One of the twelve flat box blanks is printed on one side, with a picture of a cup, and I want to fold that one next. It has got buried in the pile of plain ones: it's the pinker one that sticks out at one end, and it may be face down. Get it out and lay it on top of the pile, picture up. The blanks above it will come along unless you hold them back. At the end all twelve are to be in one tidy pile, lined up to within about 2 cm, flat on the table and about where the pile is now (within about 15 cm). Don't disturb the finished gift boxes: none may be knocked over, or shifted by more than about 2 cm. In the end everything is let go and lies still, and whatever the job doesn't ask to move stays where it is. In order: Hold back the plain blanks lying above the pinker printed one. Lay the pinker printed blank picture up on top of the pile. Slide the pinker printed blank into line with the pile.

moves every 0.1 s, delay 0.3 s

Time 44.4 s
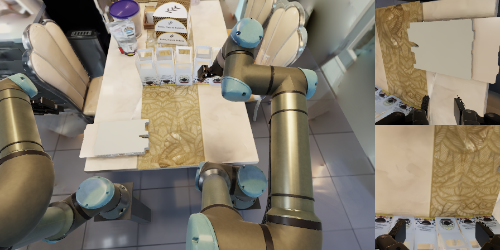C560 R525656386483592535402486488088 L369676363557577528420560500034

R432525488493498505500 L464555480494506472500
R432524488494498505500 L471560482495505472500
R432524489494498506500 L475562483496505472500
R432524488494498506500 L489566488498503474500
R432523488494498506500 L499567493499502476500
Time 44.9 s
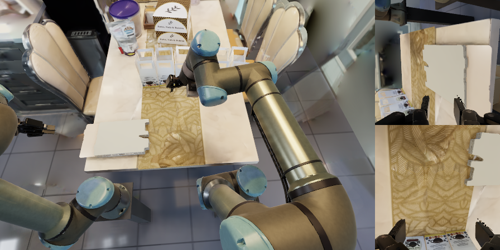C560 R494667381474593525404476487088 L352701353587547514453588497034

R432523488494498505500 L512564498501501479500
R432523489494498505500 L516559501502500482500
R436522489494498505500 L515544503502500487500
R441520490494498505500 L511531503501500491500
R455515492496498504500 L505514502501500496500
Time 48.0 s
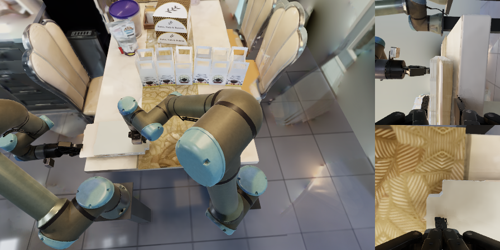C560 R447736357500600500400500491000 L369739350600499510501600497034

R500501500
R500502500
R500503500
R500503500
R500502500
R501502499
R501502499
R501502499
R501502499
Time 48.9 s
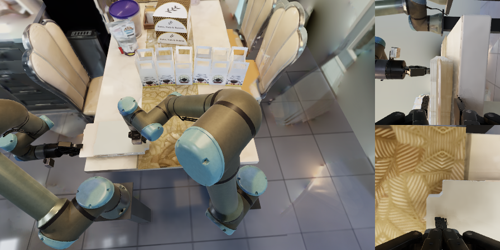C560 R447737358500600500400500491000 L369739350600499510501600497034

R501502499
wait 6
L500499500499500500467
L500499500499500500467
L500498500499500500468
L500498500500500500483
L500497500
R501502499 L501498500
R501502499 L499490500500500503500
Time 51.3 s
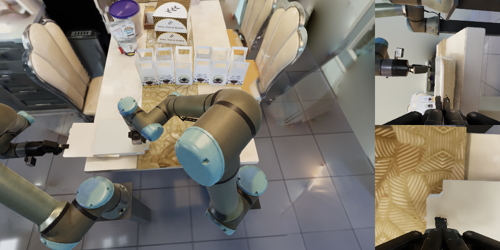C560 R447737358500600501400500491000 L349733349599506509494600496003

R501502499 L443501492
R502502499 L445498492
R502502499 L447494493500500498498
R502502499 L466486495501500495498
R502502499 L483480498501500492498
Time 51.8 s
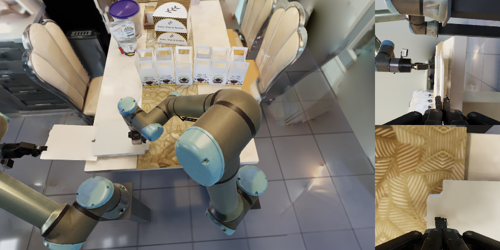C560 R447737358500600501400500491000 L323733346599506509494600496003

R502502499 L498485499501500494498
R502502499 L499494500
R502503499
R502503499
R502503499
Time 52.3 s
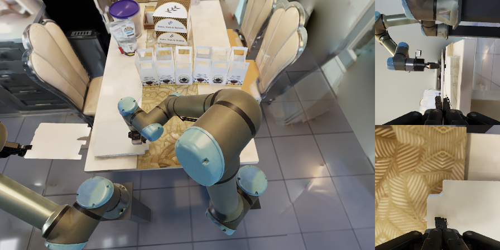C560 R447737358500600501400500491000 L311726345600499510501600497003

R502503499
R502503499
R502503499
R501494499 L501498501504500501498
R501486499 L501495501509501501498
R500467502500500501500 L502488503521501503498
R498452505501500503500 L502482504529501504498
R494440512501500509500 L503477506540501505497
R491438518502500514500 L504474508545501505497
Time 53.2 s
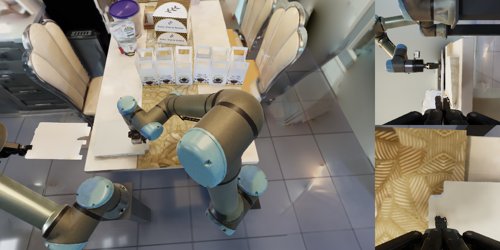C560 R447734357500600500400500491000 L311726345600499509501600505003

R487437525503499519500 L507475511549501506497
R486437527503499521500 L509478514549501506497
R486441527503499520500 L512483517549502505497
R488445525503499519500 L513485518549502505497
R491459518502499514500 L516490519549501505497
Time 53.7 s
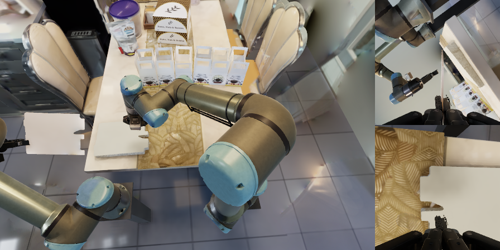C560 R444708364482598503402482490000 L314716348600499507496576565003

R494470513501500510500 L518495520549501504497
R497486506501500504500 L520501522549502504497
R499494504 L522503522549502504497
L525508521549501504497
L527512520549501503497
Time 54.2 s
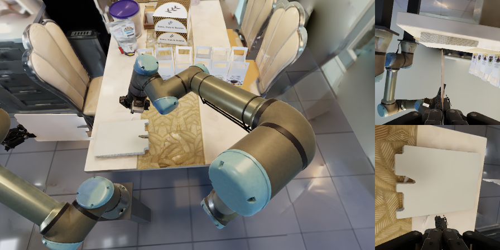C560 R440688373459591506409460488000 L321712356600499504496507600003

L530518519549502503497
L532519519549502503497
L536522516549502502497
L538524515549501502497
L549525513546501502497
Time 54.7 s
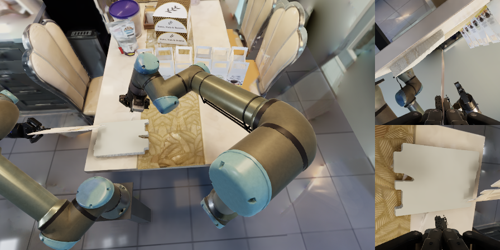C560 R439688374459591507409460487000 L333718365600500501499434575003

L558524514542501502497
L568515513526501501497
L570508512513501500497
L558508508
L544514506
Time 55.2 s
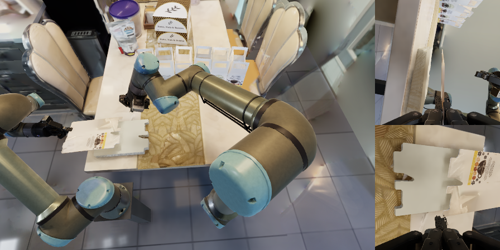C560 R439688374459591507409460487000 L356729371600500499500401514003

L522518504
L511518503
L501512501
L500505501
hold
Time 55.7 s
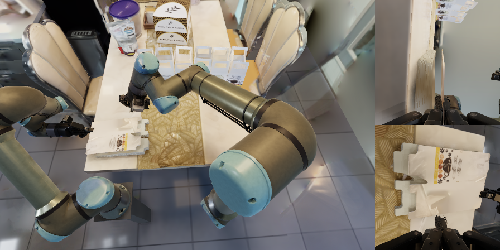C560 R439688374459591507409460487000 L377736373600500498500400507003

hold
R500500500500500500540 L500500500500500500517
R500500500500500500540 L500500500500500500517
R500500500500500500540 L500500500500500500517
R500500500500500500540 L500501500500500500506
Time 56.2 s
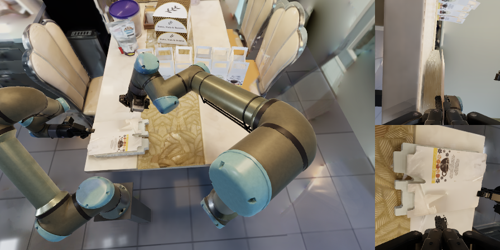C560 R439688374459591507409460487000 L377738373600500498500400507003

R500500500500500500540 L492501499
R500500500500500500540 L485501498
R500500500500500500536 L483498493500498505500
R500500500500500500524 L488495488500496510500
R500500500500500500510 L495491481500493518500
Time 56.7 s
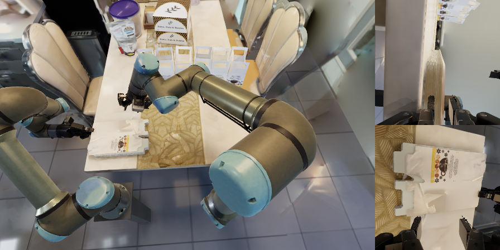C560 R439688374459591507409460487058 L376738373600500498500400507020

L501488478499492522500
L509490482499493519500
L513492489500495513500
L517497496500498505500
L518498500
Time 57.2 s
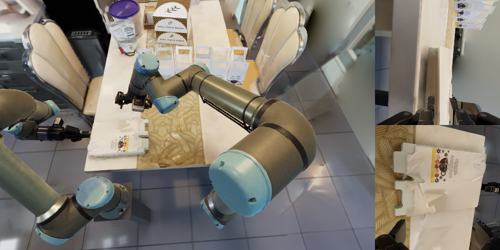C560 R439688374459591507409460487087 L372736367598519506518402508020

L519500502
L518499502
L511499502
L504499501
hold
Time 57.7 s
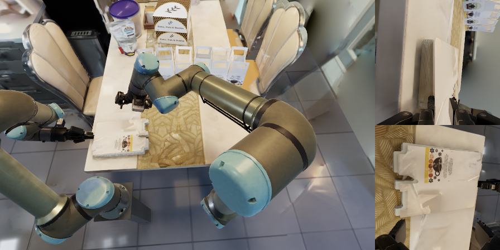C560 R439688374459591507409460487087 L380734365595529510528405509020

hold
L494494499500500501540
L488489498500500501540
L476475497500500500540
L469465496501500500540
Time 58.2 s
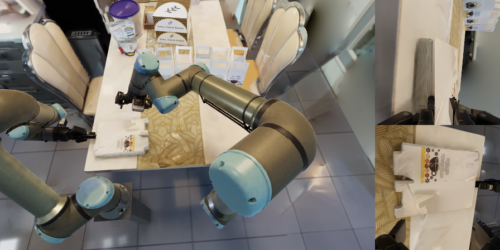C560 R439688374459591507409460487087 L382734365595529510528405509021

L466455496501500500540
L468454495501500501530
L476463497500500500519
L483474497500500500507
L493488499
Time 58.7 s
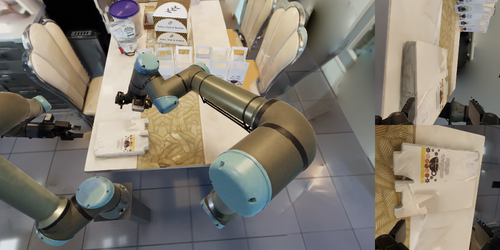C560 R439688374459591507409460487087 L370720364595529510529405509075

L497494499
hold
hold
hold
hold
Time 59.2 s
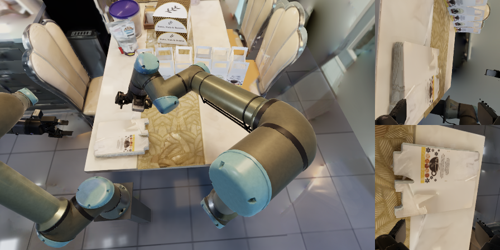C560 R439688374459591507409460487087 L364712363595529510528405509088

hold
hold
hold
hold
hold
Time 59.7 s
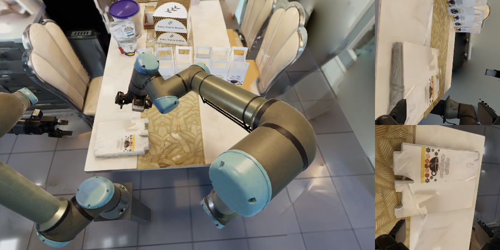C560 R439688374459591507409460487087 L364711363595529510529405509088

hold
hold
hold
hold
hold
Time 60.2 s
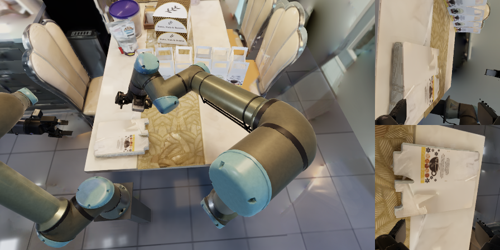C560 R439688374459591507409460487087 L364711363595529510529405509088

done
